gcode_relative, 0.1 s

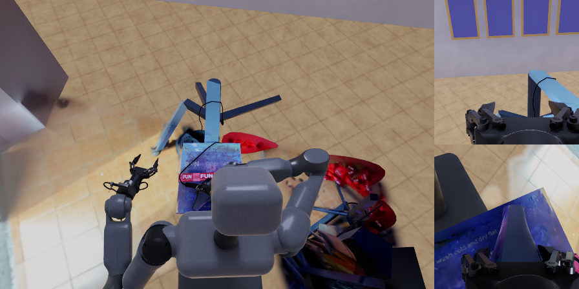R 255 87 36, -1 40 -92, 46 82 35, 79. L 415 337 186, 93 -25 -27, -26 -97 1, 89. Camera -131 33 1283, 48 -2 -88, -3 -100 1

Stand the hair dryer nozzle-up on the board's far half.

T1 G91 G1 X0.0 Y0.0 Z0.0 A0.1 B-0.1 C0.0 S37.6
